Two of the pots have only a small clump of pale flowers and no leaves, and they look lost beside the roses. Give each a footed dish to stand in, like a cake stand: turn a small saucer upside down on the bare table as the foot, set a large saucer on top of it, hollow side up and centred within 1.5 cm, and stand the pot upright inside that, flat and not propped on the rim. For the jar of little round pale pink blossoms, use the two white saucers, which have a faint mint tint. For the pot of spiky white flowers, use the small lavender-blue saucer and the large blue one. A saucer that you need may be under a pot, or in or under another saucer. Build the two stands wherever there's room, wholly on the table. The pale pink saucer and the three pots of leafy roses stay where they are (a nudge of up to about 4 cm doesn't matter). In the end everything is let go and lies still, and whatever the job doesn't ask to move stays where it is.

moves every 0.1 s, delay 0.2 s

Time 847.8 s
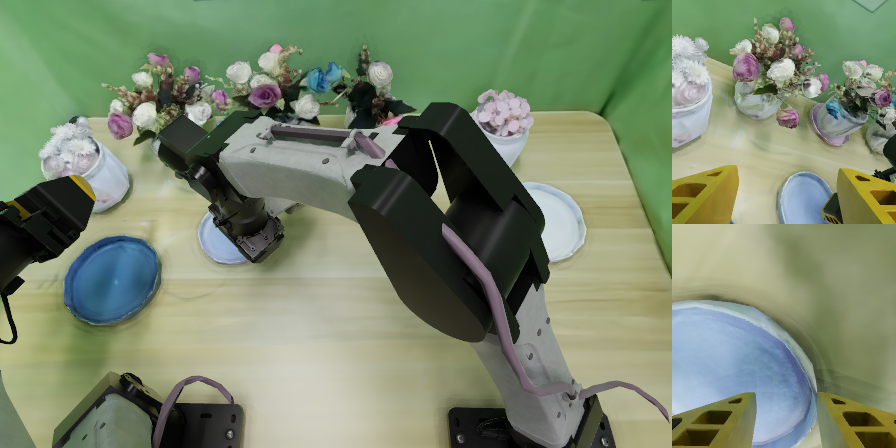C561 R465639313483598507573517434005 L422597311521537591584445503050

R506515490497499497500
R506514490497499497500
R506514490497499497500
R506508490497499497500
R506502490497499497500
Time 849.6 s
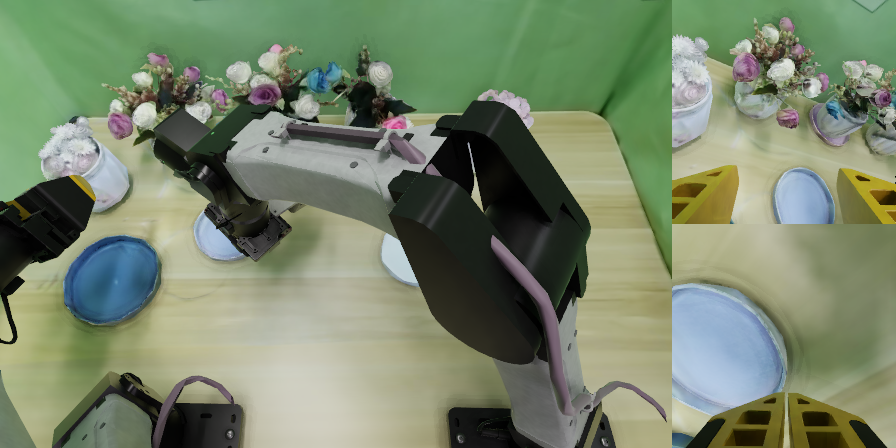C561 R466630311479597511573523436000 L422597311521537591584445503050

hold
hold
hold
hold
hold
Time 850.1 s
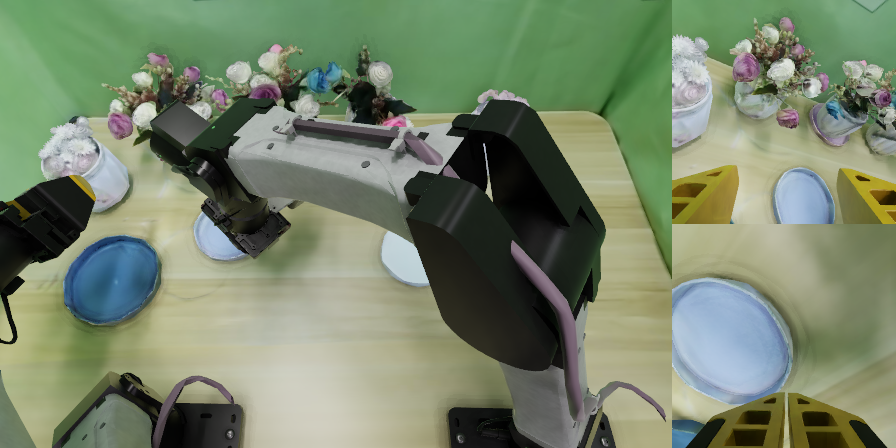C561 R466629311478597511573524436000 L422597311521537591584445503050

hold
R498502500499500500514
R498505500499501499507
R495510500497501498507
R493515500496502496500
R490520502495503496511
R490527501494503495508
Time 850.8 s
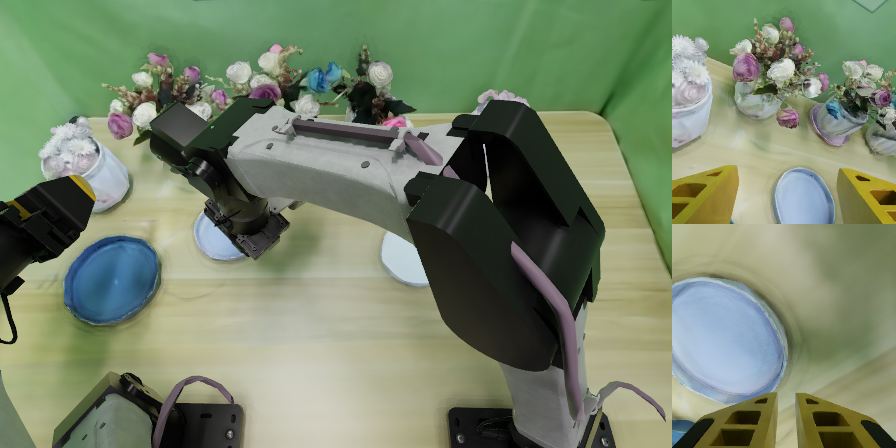C561 R467628310480597510573522436011 L422597311521537591584445503050

R492529501494503495509
R491527501495503496506
R492526501496503498500
R493527501497502499500
R495526501497502499500
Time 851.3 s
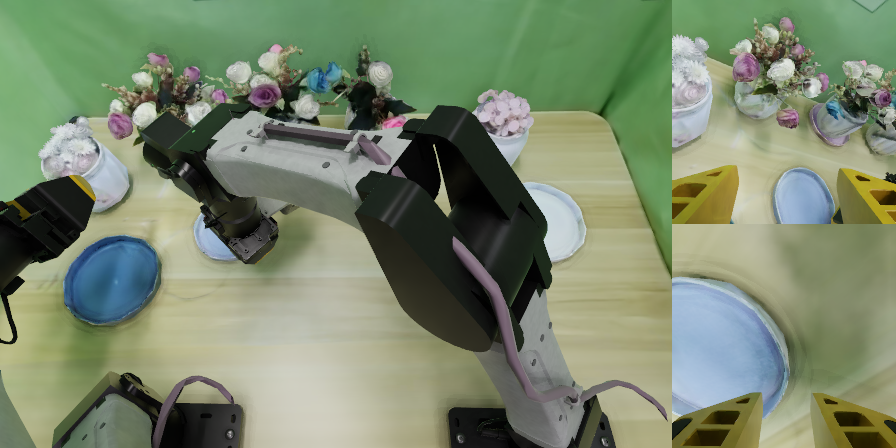C561 R464635310486599506573515433024 L422597311521537591584445503051

R495527501497502499500
R497525500497502499500
R498523500497502499500
R499520499497501499500
R500520498497501498500
